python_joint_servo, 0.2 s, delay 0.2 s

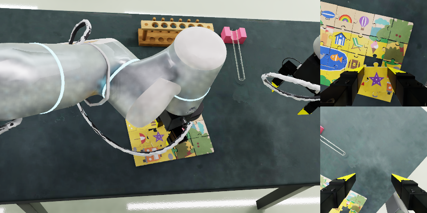R joints 66 -31 -55 123 -19 37 80, 559 -285 150, 0 0 -100, -79 -62 0, 84. L joints -24 -52 14 97 45 37 18, 508 49 42, 1 1 -100, -92 -38 -1, 49. Camera 145 206 850, 48 -16 -86, -7 -99 15
right.servo_j([1.153, -0.533, -0.963, 2.140, -0.338, 0.645, 1.393])
right.gripper.move(0.084)
left.servo_j([-0.414, -0.914, 0.245, 1.701, 0.787, 0.651, 0.317])
left.gripper.move(0.049)

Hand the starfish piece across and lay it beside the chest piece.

right.servo_j([1.152, -0.533, -0.963, 2.140, -0.340, 0.644, 1.392])
right.gripper.move(0.085)
left.servo_j([-0.346, -0.886, 0.216, 1.730, 0.838, 0.667, 0.543])
left.gripper.move(0.043)
